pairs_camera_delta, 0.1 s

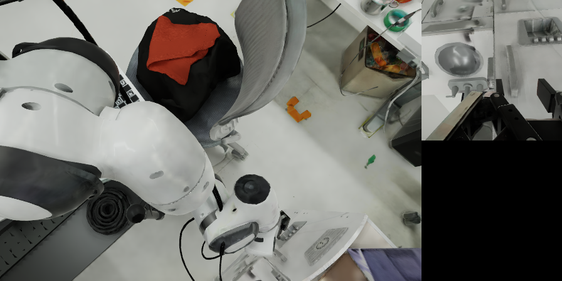R 174 291 796, 27 58 77, 81 -57 15, 46. Camera 950, 0 -24 -97

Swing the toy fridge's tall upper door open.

position x=+5 y=+8 z=+9 rotation rx=+0.0 ry=+0.0 rz=+0.0 grip=+1
